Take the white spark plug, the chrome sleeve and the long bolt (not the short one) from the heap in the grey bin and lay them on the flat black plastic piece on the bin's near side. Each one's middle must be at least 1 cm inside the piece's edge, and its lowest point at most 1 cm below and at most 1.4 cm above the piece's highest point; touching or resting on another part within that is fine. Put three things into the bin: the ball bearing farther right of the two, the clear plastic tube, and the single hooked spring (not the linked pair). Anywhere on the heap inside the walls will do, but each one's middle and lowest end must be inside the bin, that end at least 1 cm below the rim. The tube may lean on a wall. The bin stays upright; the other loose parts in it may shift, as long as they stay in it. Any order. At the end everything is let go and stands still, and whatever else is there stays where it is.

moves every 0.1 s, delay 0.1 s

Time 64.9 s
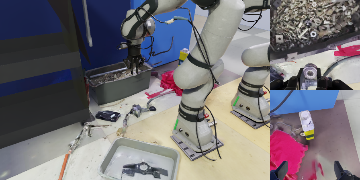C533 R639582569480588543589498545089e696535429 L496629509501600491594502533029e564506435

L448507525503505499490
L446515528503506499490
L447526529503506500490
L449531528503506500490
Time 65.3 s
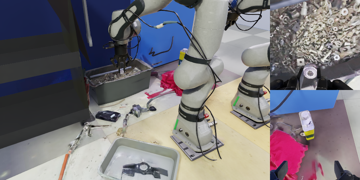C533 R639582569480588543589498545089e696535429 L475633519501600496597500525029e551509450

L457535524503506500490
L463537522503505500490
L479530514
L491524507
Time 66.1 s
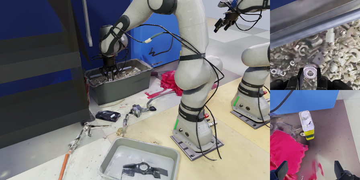C533 R639582569480588543589498545089e696535429 L457655529501600499598499518029e535521469

L499500501500500500514
L499500500500500500512
L500500500500500500512
L500500500500500500506
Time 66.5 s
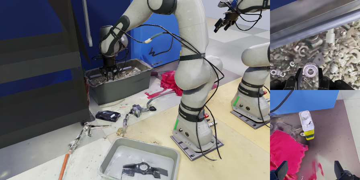C533 R639582569480588543589498545089e696535429 L456655529501600500598499517038e535521469

hold
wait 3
L500491500
L500483500
L503478505504500502500
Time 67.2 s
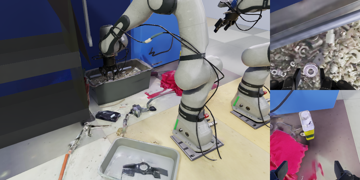C533 R639582569480588543589498545089e696535429 L456653530500600500598500517041e535520468

L506479510508500504500
L512487516513501505489
L514490519515501506489
L513492520515500506490
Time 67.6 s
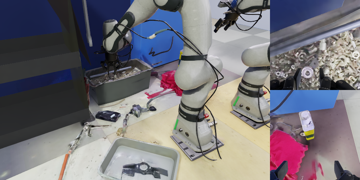C533 R639582569480588543589498545089e696535429 L459645535494599514598503517034e540516463

L514493520514500506500
L511494517510501504500
L508496512506501503500
L503497506
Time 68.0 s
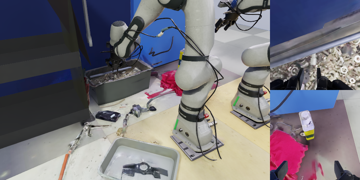C533 R639582569480588543589498545089e696535429 L464642543487594530598508517029e544514460

L501499501
hold
hold
hold
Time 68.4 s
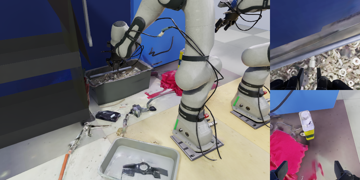C533 R639582569480588543589498545089e696535429 L464642544486594532598509517029e544514461

hold
L500505501
L499512502
L497524505
L495532507
L495527507
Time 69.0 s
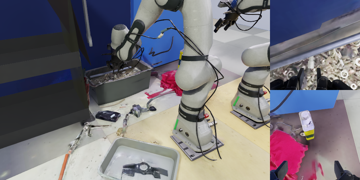C533 R639582569480588543589498545089e696535429 L464648545486594531598508517029e541516463

L496518505
L497508503
L498508502
L498505502
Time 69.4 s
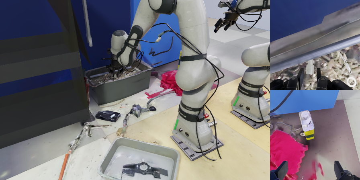C533 R639582569480588543589498545089e696535429 L463655546486594532598508517029e537519467

L499503502
L499500501501500500471
L499500500500500499471
L499500500500500500474
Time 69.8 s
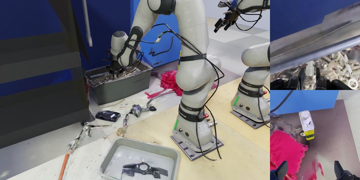C533 R639582569480588543589498545089e696535429 L463656547486594532598508517021e536520468

L500500501500500500483
L502495497500500500484
L504488493500500500484
L507479487
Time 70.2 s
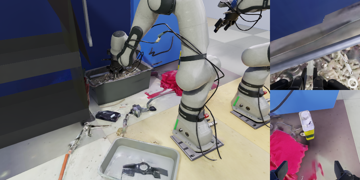C533 R639582569480588543589498545089e696535429 L463655546487594532598508517016e537519467

L508476484
L509476481
L510476480499499500490
L510471468499496500490
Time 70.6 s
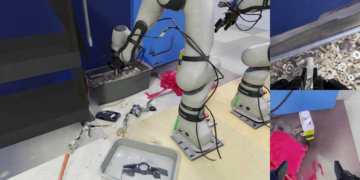C533 R639582569480588543589498545089e696535429 L466645540486594533598508518016e545513458

L509467457499493500490
L506471451499493501490
L504478454499493501490
L502489468499494501490
